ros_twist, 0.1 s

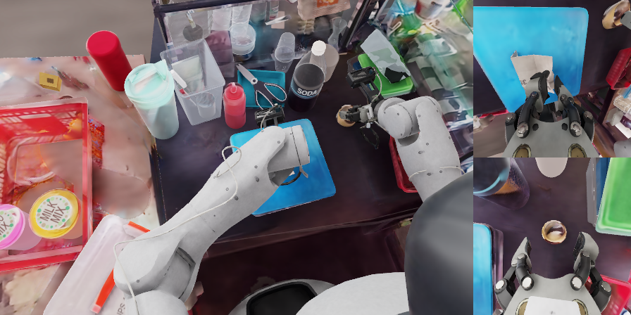R 537 -329 77, 57 3 -82, 6 -100 0, 87. L 442 -74 129, 24 -28 -93, -13 -96 26, 8. Camera 175 152 954, 34 -11 -93, -30 -95 0

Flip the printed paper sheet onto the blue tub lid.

right_twist: {linear: {x: 0.000, y: 0.000, z: 0.000}, angular: {x: 0.00, y: 0.00, z: 0.00}}
right_gripper: {position: 0.086}
left_twist: {linear: {x: -0.008, y: -0.035, z: -0.029}, angular: {x: -0.02, y: 0.02, z: 0.01}}
left_gripper: {position: 0.000}
